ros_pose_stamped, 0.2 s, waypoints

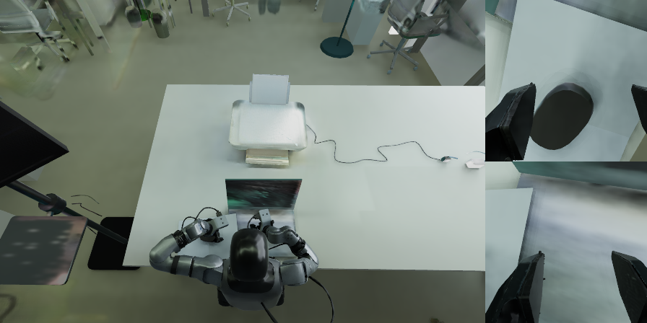R 230 -27 85, 48 41 -77, 32 -90 -28, 52. L 189 147 102, 16 -37 -91, -90 -43 1, 76. Camera -92 21 1204, 51 2 -86, 3 -100 -1
right_pose: {position: {x: 0.2302, y: -0.0271, z: 0.0848}, orientation: {x: -0.935, y: -0.115, z: -0.280, w: 0.186}}
right_gripper: {position: 0.0524}
left_pose: {position: {x: 0.1892, y: 0.1473, z: 0.1024}, orientation: {x: 0.829, y: -0.519, z: 0.171, w: 0.116}}
left_gripper: {position: 0.0758}

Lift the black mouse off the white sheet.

right_pose: {position: {x: 0.2261, y: -0.0099, z: 0.0837}, orientation: {x: -0.939, y: -0.095, z: -0.272, w: 0.186}}
right_gripper: {position: 0.0525}
left_pose: {position: {x: 0.1980, y: 0.1630, z: 0.1056}, orientation: {x: 0.809, y: -0.555, z: 0.168, w: 0.101}}
left_gripper: {position: 0.0763}
